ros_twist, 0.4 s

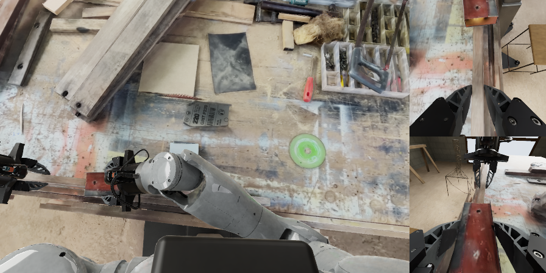R 181 282 88, -5 80 -59, 100 6 0, 63. L 190 470 64, -2 -38 -93, -100 6 0, 21. Camera 101 22 824, 29 1 -96, 4 -100 0

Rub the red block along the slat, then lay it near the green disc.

right_twist: {linear: {x: 0.001, y: 0.018, z: 0.000}, angular: {x: 0.00, y: 0.00, z: 0.00}}
right_gripper: {position: 0.046}
left_twist: {linear: {x: 0.000, y: 0.000, z: 0.000}, angular: {x: 0.00, y: -0.01, z: 0.00}}
left_gripper: {position: 0.005}
